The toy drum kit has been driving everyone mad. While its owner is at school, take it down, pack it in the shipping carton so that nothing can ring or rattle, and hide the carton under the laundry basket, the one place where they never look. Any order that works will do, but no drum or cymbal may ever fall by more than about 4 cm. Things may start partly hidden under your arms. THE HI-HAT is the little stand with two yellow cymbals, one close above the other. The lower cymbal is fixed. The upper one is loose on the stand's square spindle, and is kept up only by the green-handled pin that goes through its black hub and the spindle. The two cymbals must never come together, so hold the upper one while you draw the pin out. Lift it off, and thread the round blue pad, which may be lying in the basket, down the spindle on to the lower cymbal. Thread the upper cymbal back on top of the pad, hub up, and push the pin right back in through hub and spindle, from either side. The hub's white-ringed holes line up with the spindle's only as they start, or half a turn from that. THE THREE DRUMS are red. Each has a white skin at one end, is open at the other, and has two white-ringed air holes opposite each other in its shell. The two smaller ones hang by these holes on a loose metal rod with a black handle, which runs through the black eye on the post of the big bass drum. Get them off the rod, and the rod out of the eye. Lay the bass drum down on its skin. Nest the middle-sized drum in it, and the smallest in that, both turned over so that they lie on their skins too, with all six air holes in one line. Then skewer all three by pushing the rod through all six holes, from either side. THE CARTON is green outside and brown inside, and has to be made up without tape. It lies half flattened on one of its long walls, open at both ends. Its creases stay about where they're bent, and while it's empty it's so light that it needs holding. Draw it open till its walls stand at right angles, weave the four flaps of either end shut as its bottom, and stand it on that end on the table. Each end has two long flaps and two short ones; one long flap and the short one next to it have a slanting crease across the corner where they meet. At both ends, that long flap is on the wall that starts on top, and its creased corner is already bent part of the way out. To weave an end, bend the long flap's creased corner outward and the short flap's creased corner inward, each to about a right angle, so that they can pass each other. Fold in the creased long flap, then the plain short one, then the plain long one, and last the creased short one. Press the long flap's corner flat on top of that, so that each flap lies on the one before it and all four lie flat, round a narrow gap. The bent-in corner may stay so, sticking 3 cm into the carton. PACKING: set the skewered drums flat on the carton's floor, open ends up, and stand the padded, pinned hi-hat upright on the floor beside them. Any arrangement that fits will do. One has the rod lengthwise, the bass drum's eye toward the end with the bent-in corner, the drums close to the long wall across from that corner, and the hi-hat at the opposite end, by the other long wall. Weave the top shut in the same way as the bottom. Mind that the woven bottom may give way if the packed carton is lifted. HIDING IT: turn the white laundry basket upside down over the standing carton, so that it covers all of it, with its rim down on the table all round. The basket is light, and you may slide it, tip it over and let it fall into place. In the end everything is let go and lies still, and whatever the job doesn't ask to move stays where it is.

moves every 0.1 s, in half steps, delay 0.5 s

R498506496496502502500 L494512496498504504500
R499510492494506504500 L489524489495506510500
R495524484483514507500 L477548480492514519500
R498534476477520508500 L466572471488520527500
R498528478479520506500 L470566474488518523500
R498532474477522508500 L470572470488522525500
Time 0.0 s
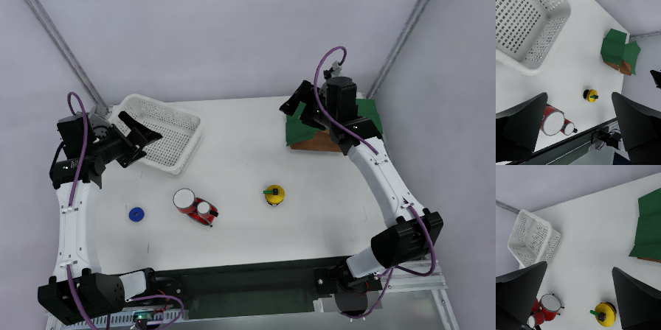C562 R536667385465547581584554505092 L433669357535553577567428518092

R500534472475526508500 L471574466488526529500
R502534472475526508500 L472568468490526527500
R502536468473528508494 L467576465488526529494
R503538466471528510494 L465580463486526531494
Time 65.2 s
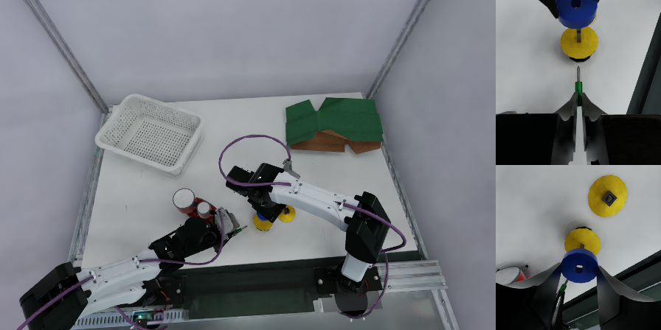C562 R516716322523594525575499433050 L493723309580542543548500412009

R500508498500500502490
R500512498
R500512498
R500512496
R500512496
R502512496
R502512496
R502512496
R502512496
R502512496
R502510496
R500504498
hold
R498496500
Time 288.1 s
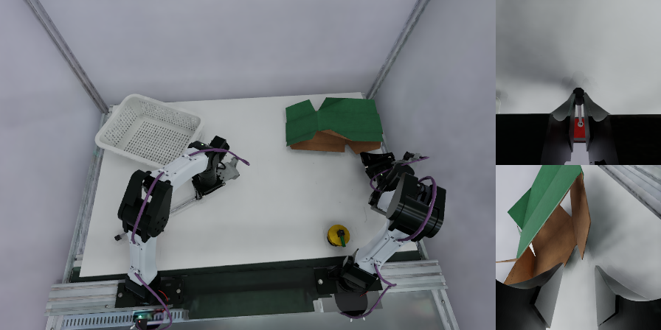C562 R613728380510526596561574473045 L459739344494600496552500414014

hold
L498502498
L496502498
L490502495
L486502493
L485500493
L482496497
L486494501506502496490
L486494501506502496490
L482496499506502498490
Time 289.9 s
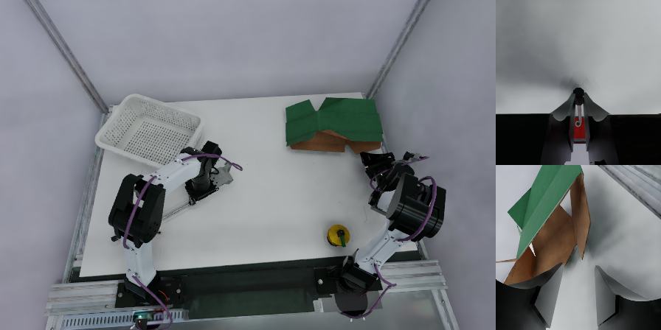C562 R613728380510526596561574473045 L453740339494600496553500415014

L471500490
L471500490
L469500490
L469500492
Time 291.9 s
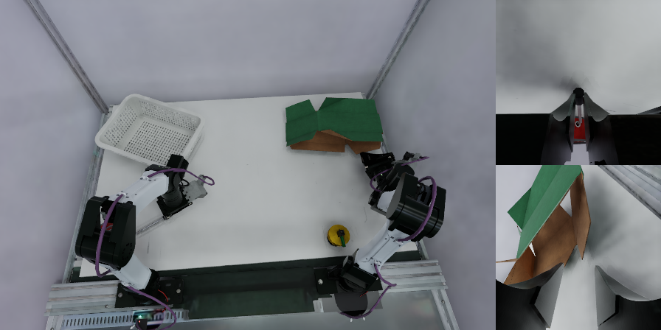C562 R613728380510526596561574473045 L432740326495600496553499415014

L488502501
L490502501
L494502504
L496502504
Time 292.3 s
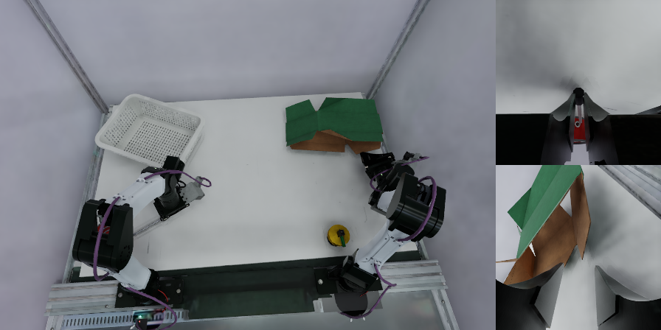C562 R613728380510526596561574473045 L430740325495600496553500415014

L496502506
L496502506
L496502506
L496502506
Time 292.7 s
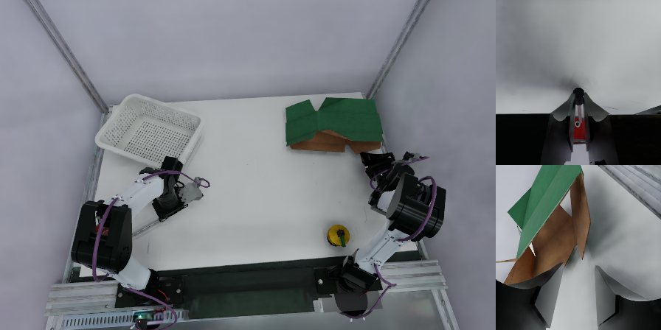C562 R613728380510526596561574473045 L429740324495600496553499415014

L496502506
L496502506
L496502506
L496500504
L498502504
L498500502
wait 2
L504500502
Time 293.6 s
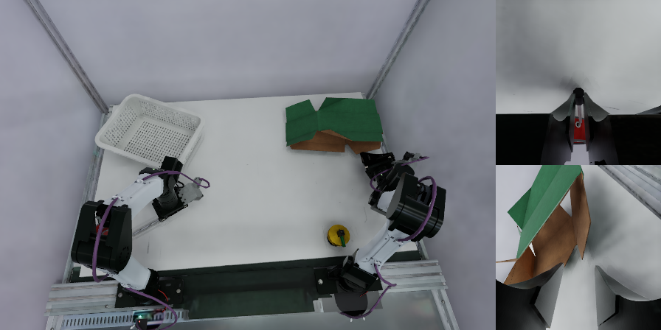C562 R613728380510526596561574473045 L429740324495600496552500415014

L508498505498502502490
L516484503498506502490
L524470500498510502490
L529444492500518500490
L533420483500526500490
L532404474502530498490
L528400470500530498490
L520420469496524500490
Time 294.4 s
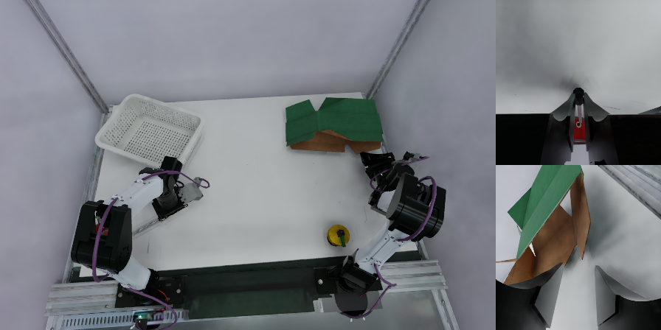C562 R613728380510526596561574473045 L428740325494600497551500414014

L516438469494520502490
L512462477492512501490
L509476485494508500490
L508482495
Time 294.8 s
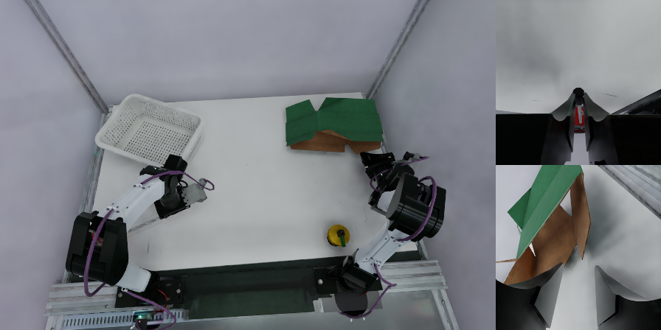C562 R613728380510526596561574473045 L432730323494600500541502409014

L510486499
L512486501
L512486503
L512486501
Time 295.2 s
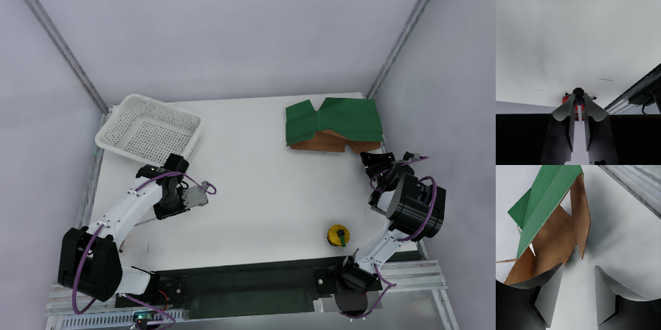C562 R613728380510526596561574473045 L433722320493600499533502406014

L512486501
L512486503
L512486503
L512486503
L512486503
L512486501
L510488503
L508492499
L506496498
L506496498
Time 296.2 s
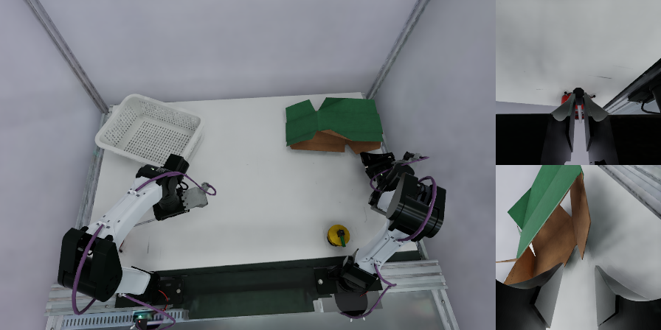C562 R613728380510526596561574473045 L433722319493600498532500405014

L508496501
L508496501
L508496501
L508496501
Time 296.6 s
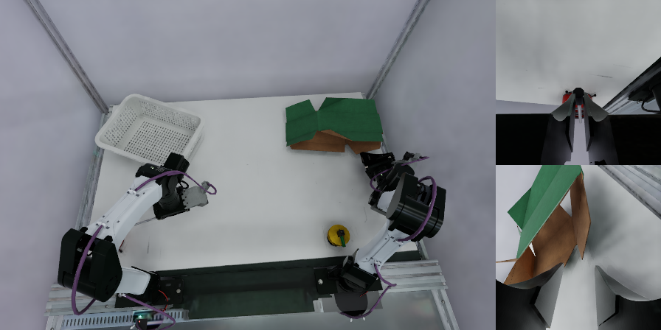C562 R613728380510526596561574473045 L433721319493600499531501405014

L506496500
L506496500
L504498498
L504500498
L504500498
L507508492500502500490
L507516486500506500490
L512534473500516500490
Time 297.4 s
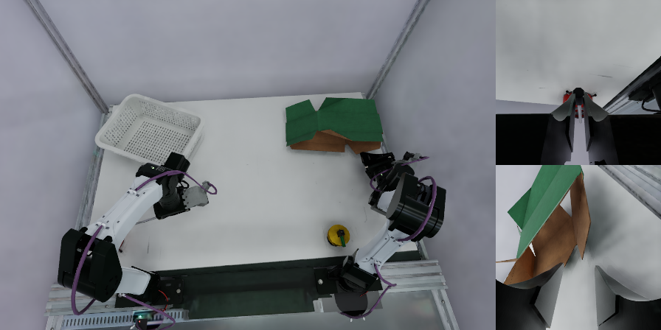C562 R613728380510526596561574473045 L434721320493600499531501405014

L513554459498522500490
L514570451498528500490
L515572457500530500490
L514556473502524498490
L511550483504520498490
L507546488504516498490
L503546486502514500490
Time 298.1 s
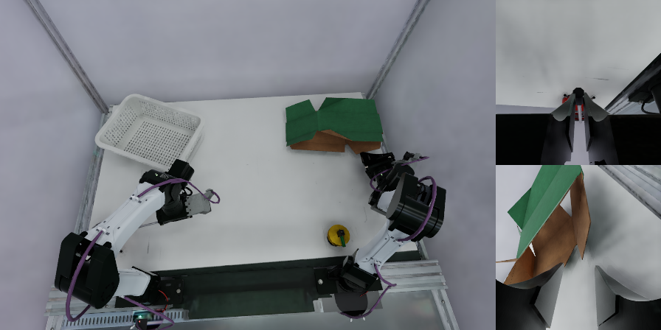C562 R613728380510526596561574473045 L436724315493600498523500403014

L497542488500510500490
L494538494502506500490
L492532495
L488530495
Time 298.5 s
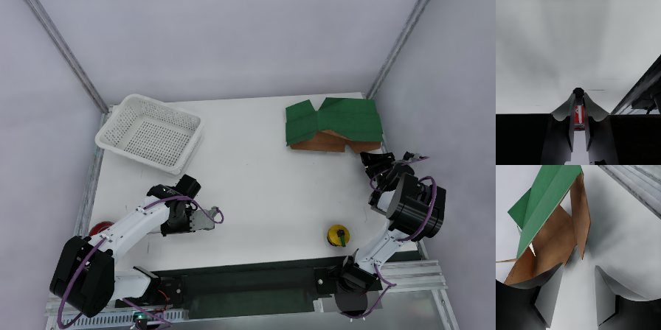C562 R613728380510526596561574473045 L438731310493600499511500401014

L484526495
L480522494
L477518492
L476514494
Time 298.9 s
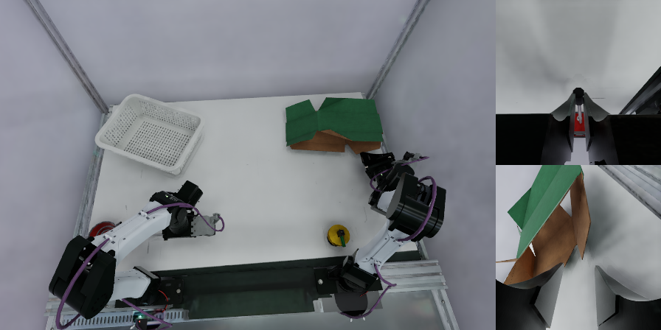C562 R613728380510526596561574473045 L438735308493600500506500400014

L479514492
L483514493
L485516491
L487516491
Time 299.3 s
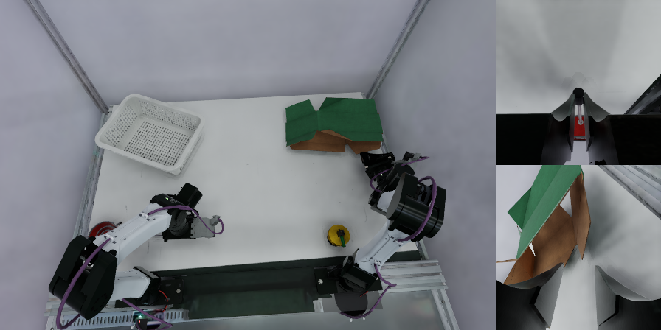C562 R613728380510526596561574473045 L438737308494600501505501400014

L489516489
L489516489
L487516489
L489516489
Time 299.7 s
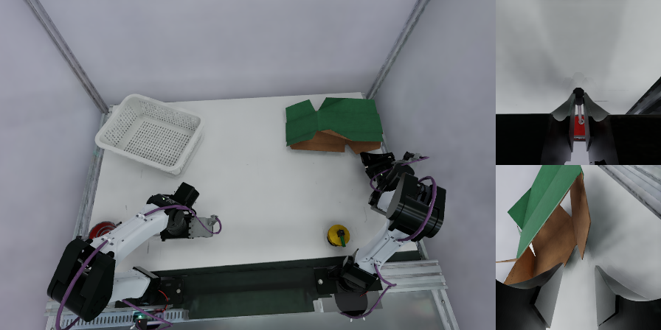C562 R613728380510526596561574473045 L437737309494600501504502400014

L489516489
L489514491
L489514491
L489514491
L489514491
L489514491
L489514491
L492510493
L496506498
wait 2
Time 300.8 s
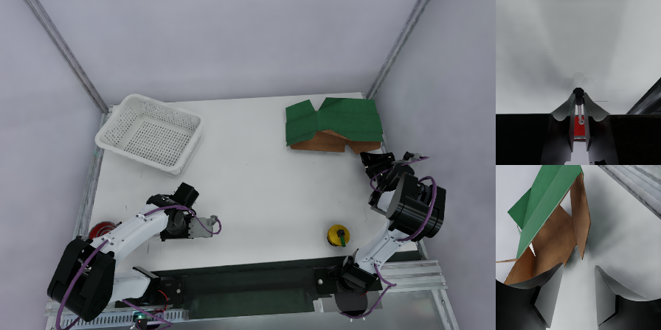C562 R613728380510526596561574473045 L436738308494600501504501400014

hold
hold
hold
hold
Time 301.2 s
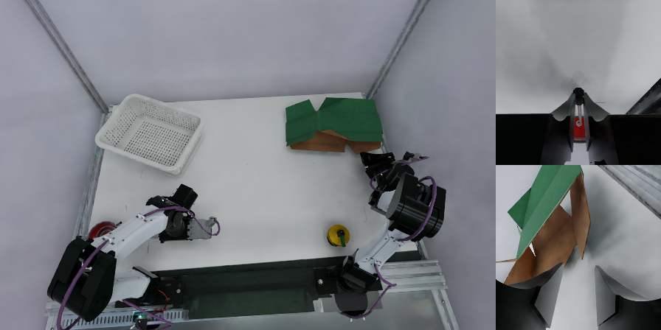C562 R613728380510526596561574473045 L435739307493600500505501400014

hold
L500500502
hold
L498502504498498502490
L497502508496496502490
L497504510496496502490
L497502514496494502490
L500500520498496502490
L504496524498496500490
L506494525
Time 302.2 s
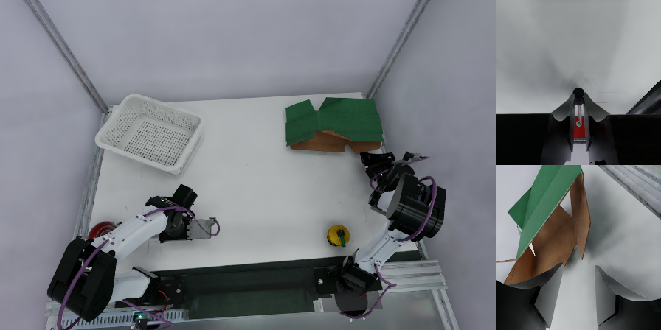C562 R613728380510526596561574473045 L435739307493600500505500400014

L506492523
L506492521
L509492519
L509492517
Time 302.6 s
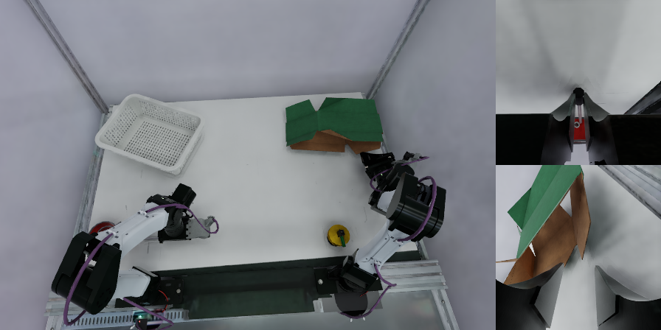C562 R613728380510526596561574473045 L433741307491600496508497400014

L509492517
L509492517
L509492517
L509492517
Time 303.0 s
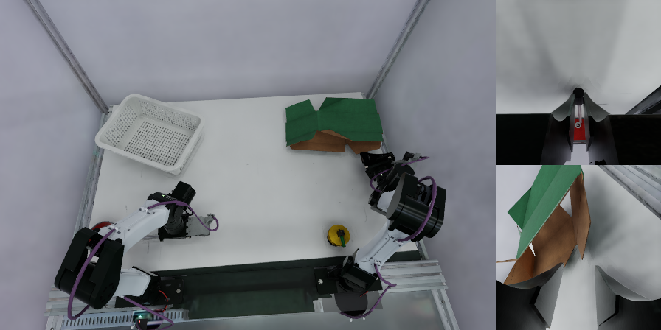C562 R613728380510526596561574473045 L433741308491600496509497400014

L509492517
L507492515
L503494508
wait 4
L498498496
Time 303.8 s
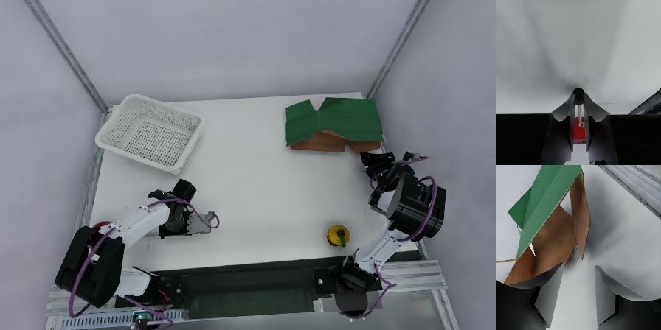C562 R613728380510526596561574473045 L434740311492600497509498400014

L498498494
L498498494
L497498492
L497498492
L497498492
L497498492
L499498492
L498498494
L498498494
L498498496
L498498496
L498498496
L498498496
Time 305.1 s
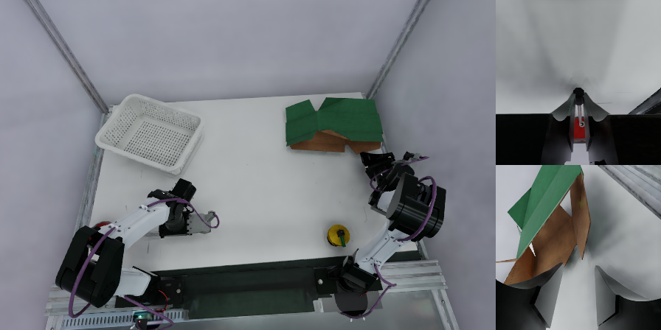C562 R613728380510526596561574473045 L434740311492600497509498400014

L498498496
hold
L498502496
L498504496
L498504496
L498504496
L498504496
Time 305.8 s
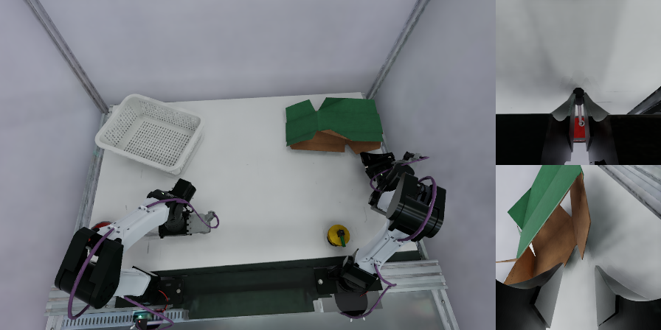C562 R613728380510526596561574473045 L434739310492600497509498400014

L498504496
L498504496
L498504496
L498504496
L498504496
L498504496
L500504496
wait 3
L500500500
hold
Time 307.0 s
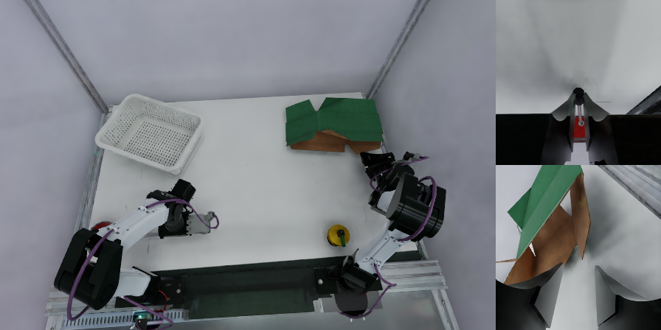C562 R613728380510526596561574473045 L433740310492600497509498400014

L498500502
L496500502
L492500501
L492500501
L490500499
L490500501
L490498501
L490498501
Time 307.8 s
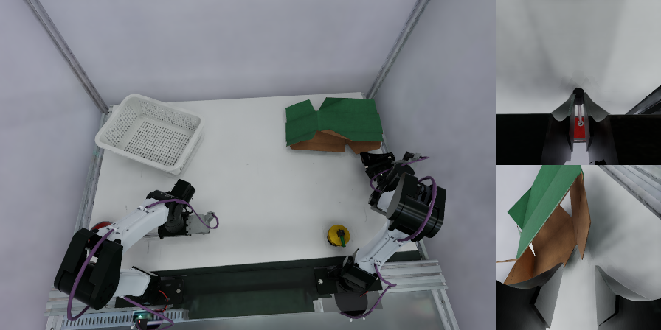C562 R613728380510526596561574473045 L433740310492600497509498400013

L488496501
L486496501
L486498501
L486498499
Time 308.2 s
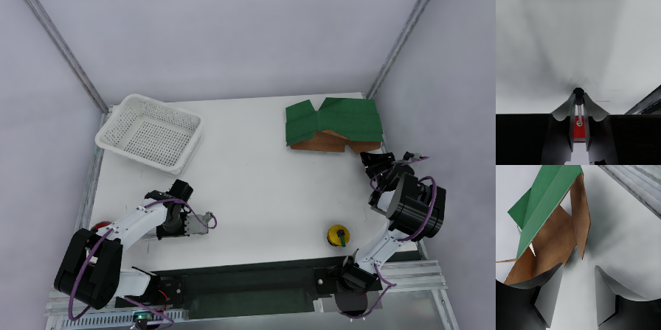C562 R613728380510526596561574473045 L431740309491600496510497401014

L488498499
L488498499502504498490
L488498499
L488498499
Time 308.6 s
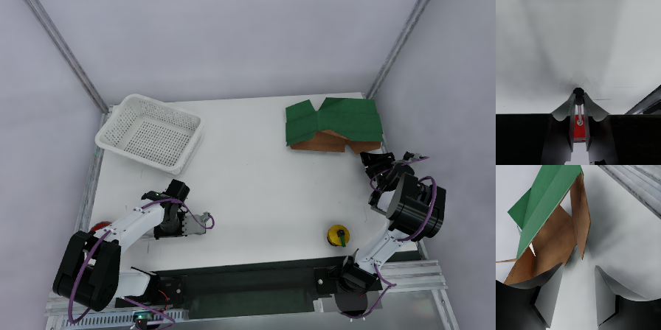C562 R613728380510526596561574473045 L429740309491600496510497401013

L488498499
L488498499
L486498499500504498490
L486498499
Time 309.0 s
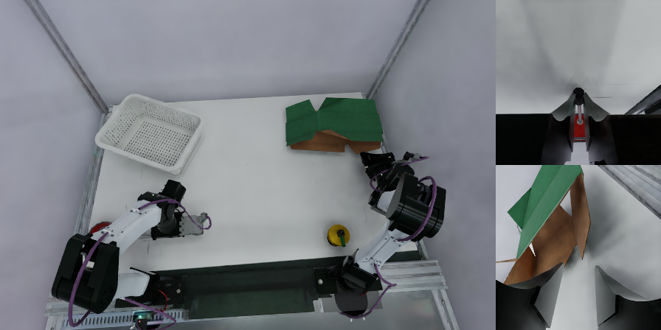C562 R613728380510526596561574473045 L427740309491600496509497400013

L484498499
L486498499
L484498499502506498490
L484498497502506498490
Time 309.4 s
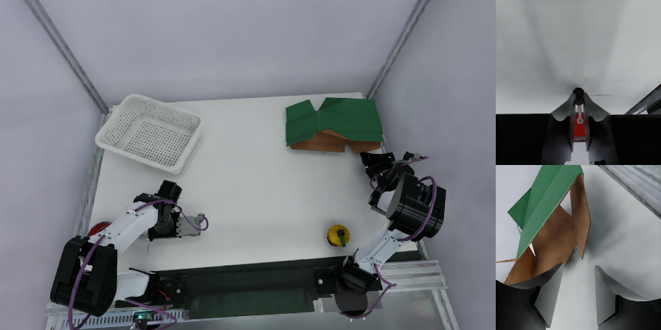C562 R613728380510526596561574473045 L425740308492600497509497400013

L484498497502506498490
L484498499500506496490
L484498499
L484498499
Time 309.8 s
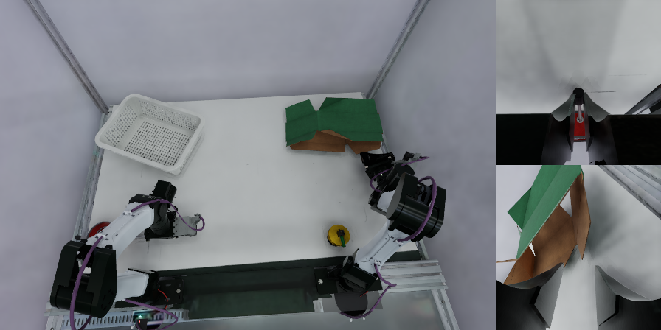C562 R613728380510526596561574473045 L422740308492600496509497400014

L486498499500506496490
L486498499500506496490
L488500497500506496490
L490500497500506496490
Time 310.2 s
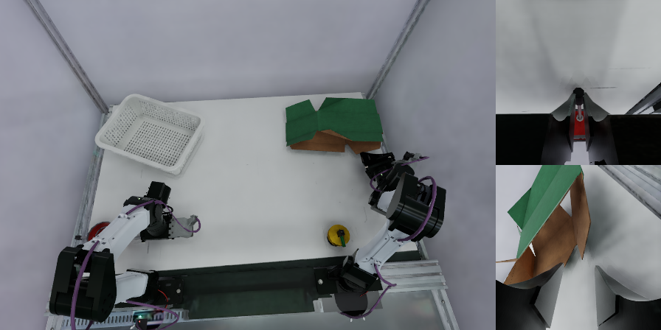C562 R613728380510526596561574473045 L419740308492600497508498400014

L494500498500506496490
L496500500500504496490
hold
hold
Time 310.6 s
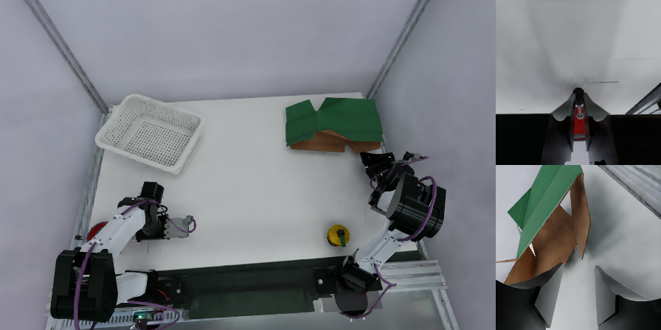C562 R613728380510526596561574473045 L416740307492600497507498400014

hold
L504500500
L504500500
L504500500
